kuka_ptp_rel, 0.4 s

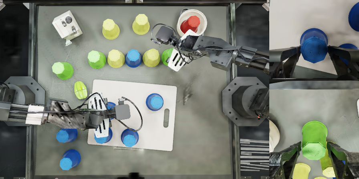R joints -30 1 32 -5 45 4, 183 -158 64, 13 17 -98, -86 51 -2, 54. L joints -11 3 29 7 48 -22, -43 105 71, 3 -20 -98, -98 -18 0, 50. Camera 2 1 850, 5 -1 -100, 0 -100 1

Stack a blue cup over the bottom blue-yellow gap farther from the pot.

R: PTP_REL {A1 0.01, A2 -0.70, A3 -0.41, A4 0.09, A5 0.98, A6 -0.09}
R: GRIP(54.4)
L: PTP_REL {A1 -0.05, A2 -0.56, A3 -0.55, A4 0.02, A5 0.93, A6 -0.32}
L: GRIP(35.8)
